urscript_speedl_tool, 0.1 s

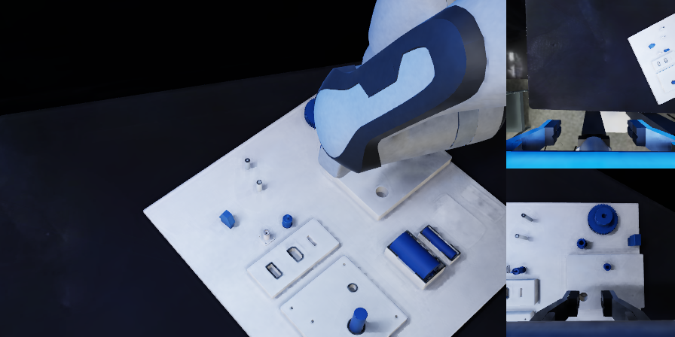R 165 669 482, 0 100 3, 77 -2 64, 25. L -269 443 133, 1 100 -4, 97 0 23, 78. Camera 750, 0 83 56, 100 0 0

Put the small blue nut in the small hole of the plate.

speedl(in_tool([0.042, 0.052, 0.025, 0.00, 0.00, 0.00]), a=5) # right
rq_move(172) # right
speedl(in_tool([0.000, 0.000, 0.000, 0.00, 0.00, 0.00]), a=5) # left
rq_move(0) # left
